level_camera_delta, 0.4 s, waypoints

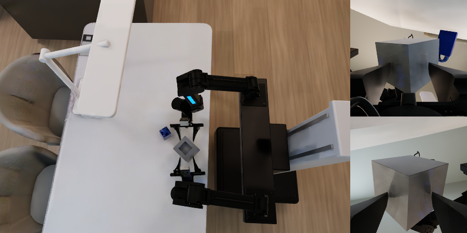R 59 1246 250, -2 5 -100, 98 -19 -3, 57. L 60 1248 154, 0 15 99, -98 18 -3, 58. Camera 1322, 0 96 29, 100 0 0

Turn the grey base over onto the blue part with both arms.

R495434497494502429496 L494431509507495430496
